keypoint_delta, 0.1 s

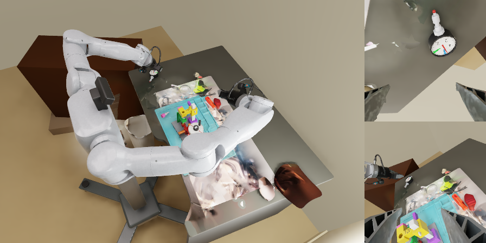R 190 787 718, -38 48 79, 87 48 13, 47. L -167 975 1119, 24 80 56, -81 -15 56, 82. Camera 1118, 0 82 57, 100 0 0

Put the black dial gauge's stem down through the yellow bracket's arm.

R500500500496498500504502501 L492504511485506495499503498
